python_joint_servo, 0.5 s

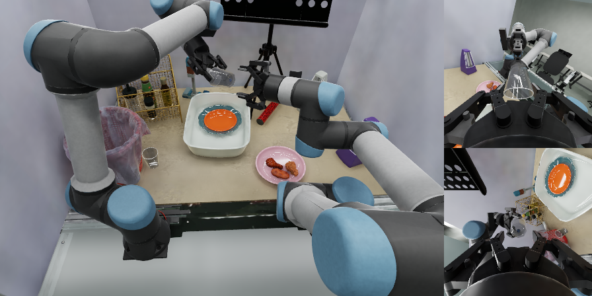R joints -186 -130 151 -177 -41 92, 313 -17 385, 68 69 -26, -41 6 -91, 68. L joints -206 -73 80 -43 -143 129, 378 54 360, -78 -51 -35, -61 71 33, 57. Camera -386 72 867, 67 -3 -75, -5 -100 -1
right.servo_j([-3.241, -2.268, 2.627, -3.096, -0.717, 1.600])
right.gripper.move(0.068)
left.servo_j([-3.596, -1.282, 1.404, -0.752, -2.499, 2.247])
left.gripper.move(0.057)

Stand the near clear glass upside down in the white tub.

right.servo_j([-3.037, -1.972, 2.560, -3.393, -0.907, 1.703])
left.servo_j([-3.595, -1.283, 1.403, -0.752, -2.499, 2.247])
left.gripper.move(0.017)
